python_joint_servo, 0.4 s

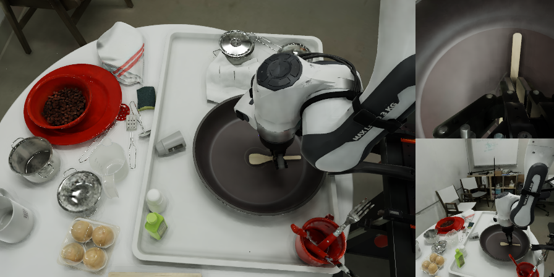R joints -5 32 -2 -137 -7 159 -11, 439 -52 28, -16 -4 -99, -21 98 -1, 11. Camera 557 303 785, 6 -45 -89, -99 -13 -1
arm.servo_j([-0.082, 0.557, -0.029, -2.382, -0.127, 2.781, -0.188])
arm.gripper.move(0.011)

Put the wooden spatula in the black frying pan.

arm.servo_j([-0.084, 0.558, -0.022, -2.381, -0.126, 2.777, -0.186])
arm.gripper.move(0.000)
